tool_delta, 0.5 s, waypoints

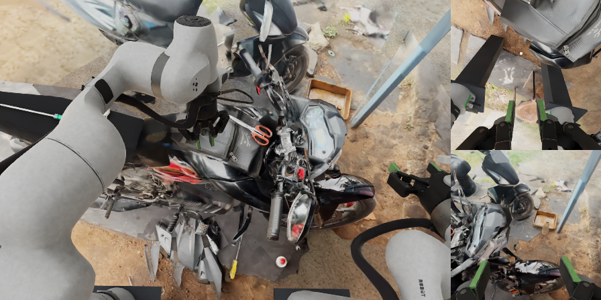R 455 729 290, -2 56 83, 100 2 1, 91. L -57 777 378, 1 95 -30, 96 8 28, 33. Camera 1915, 0 91 41, 100 0 0

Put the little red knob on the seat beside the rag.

R500500500 L393635469505487538499
